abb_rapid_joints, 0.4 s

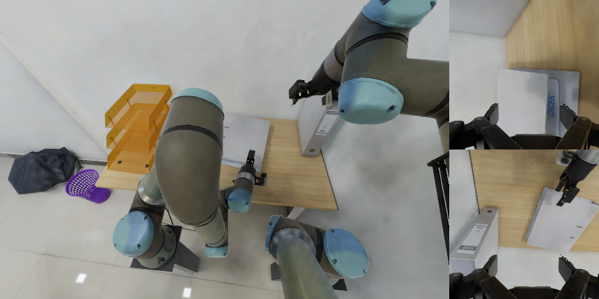R joints 77 -125 111 -105 -83 -13, 379 -220 436, 49 3 -87, -4 100 1, 88. L joints 4 -57 144 -208 -28 -145, 397 -69 84, 89 -18 -41, -40 8 -91, 88. Camera -102 -11 771, 63 9 -77, 9 -100 -5
T_ROB_R: MoveAbsJ [77.1,-125.3,110.8,-104.7,-82.9,-12.5], vmax, fine, tool0;
T_ROB_R: g_MoveTo 87.6;
T_ROB_L: MoveAbsJ [3.9,-57.1,143.9,-208.4,-28.4,-144.8], vmax, fine, tool0;
T_ROB_L: g_MoveTo 87.6;

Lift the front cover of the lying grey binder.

T_ROB_L: MoveAbsJ [5.8,-55.7,142.0,-210.9,-29.5,-141.4], vmax, fine, tool0;
